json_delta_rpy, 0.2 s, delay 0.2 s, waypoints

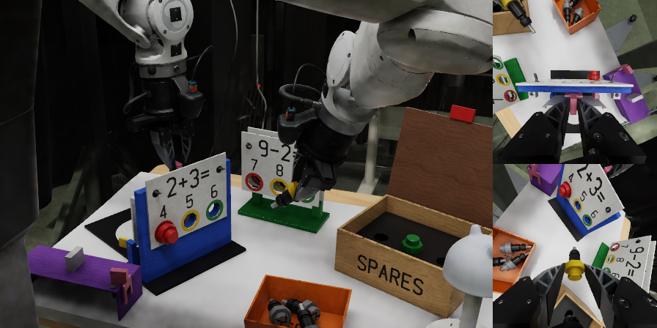R 423 -254 168, 19 42 -89, 85 38 36, 32. L 407 -39 182, -4 -10 -99, -89 46 0, 9. Camera -434 -465 611, 86 30 -42, 33 -94 0

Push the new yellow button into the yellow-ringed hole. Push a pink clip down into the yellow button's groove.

{"right": {"position": {"x": -10.2, "y": 12.6, "z": -1.1}, "rotation": {"roll": 3.4, "pitch": 4.3, "yaw": -6.9}, "grip": 0.00}, "left": {"position": {"x": -0.6, "y": 0.0, "z": -0.3}, "rotation": {"roll": 0.1, "pitch": 0.0, "yaw": -0.1}, "grip": 0.00}}
